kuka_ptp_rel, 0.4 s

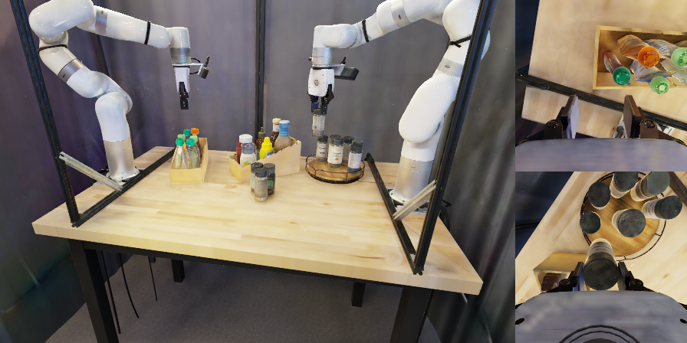R joints -30 -17 -2 52 -2 70 109, 207 -217 260, -1 -1 -100, -77 -64 1, 43. L joints 17 -42 24 36 16 75 14, 214 345 257, 0 0 -100, -95 -31 0, 49. Camera -1010 -186 502, 91 16 -39, 17 -98 0

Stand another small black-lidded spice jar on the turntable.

R: PTP_REL {A1 -0.12, A2 0.39, A3 -0.01, A4 -5.75, A5 -0.21, A6 -6.34, A7 0.11}
R: GRIP(0.0)
L: GRIP(49.2)
